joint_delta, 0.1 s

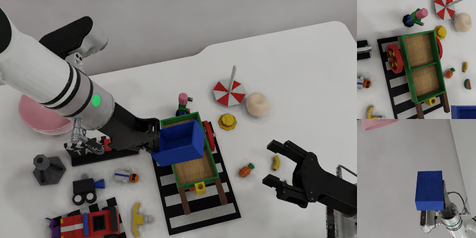R joints 3 92 -154 -53 20 -88 -149, 264 -123 282, 54 79 30, -84 48 25, 59. L joints -63 -82 117 67 -99 -84 -27, 350 50 257, -12 -47 -87, -20 -85 48, 2. Camera 111 68 804, 45 -11 -89, -25 -97 0

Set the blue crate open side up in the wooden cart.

R500500500500500500500501 L514520522533545518470498
